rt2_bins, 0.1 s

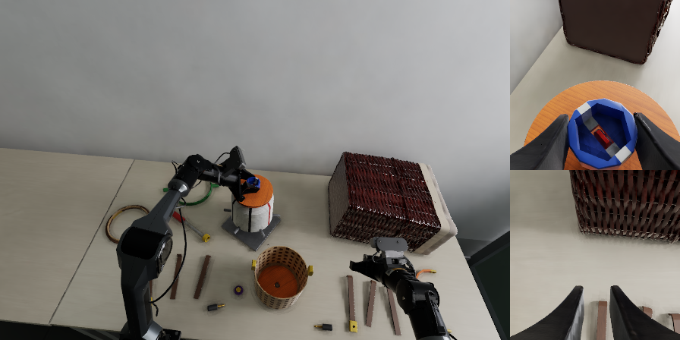R 233 -298 214, 67 3 -74, -2 -100 -5, 18. L 444 58 262, 27 -79 -56, -94 -33 1, 47. Camera -111 36 962, 66 2 -75, 6 -100 3

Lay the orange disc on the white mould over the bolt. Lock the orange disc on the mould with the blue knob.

0 128 128 128 128 128 128 211 128 128 126 128 128 128 251
